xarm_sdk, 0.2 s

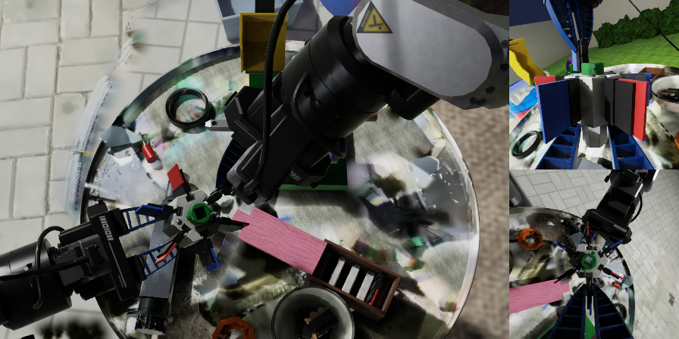R 375 71 200, -22 55 -81, 52 76 38, 8. L 348 133 116, 44 -90 -9, -88 -40 -26, 30. Camera 126 34 797, 41 1 -91, 3 -100 0
right.set_servo_cartesian([375.1, 70.5, 199.8, 154.7, -27.0, 157.6])
right.set_gripper_position(70)
left.set_servo_cartesian([348.2, 133.3, 115.7, -108.8, -73.9, -135.9])
left.set_gripper_position(249)

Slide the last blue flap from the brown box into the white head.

right.set_servo_cartesian([376.8, 71.7, 196.0, 154.8, -26.8, 157.4])
right.set_gripper_position(0)
left.set_servo_cartesian([348.3, 133.3, 115.8, -108.8, -73.9, -135.9])
left.set_gripper_position(0)
